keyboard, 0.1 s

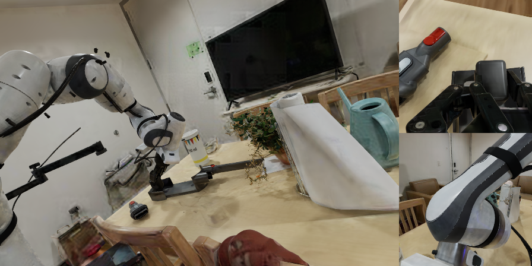R -369 361 1063, -67 69 27, 39 1 92, 35. Camera 433, -9 22 97, 92 39 0

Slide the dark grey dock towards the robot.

> e3 x35
